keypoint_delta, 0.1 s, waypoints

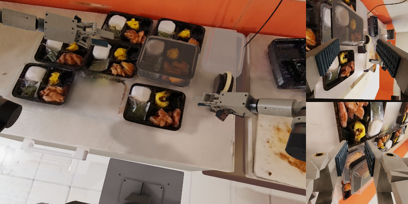R 154 608 231, -60 72 34, -72 -67 15, 25. L -153 513 413, 87 48 11, 49 -86 -14, 54. Camera 764, -1 94 35, 100 1 0

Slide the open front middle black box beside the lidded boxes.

done
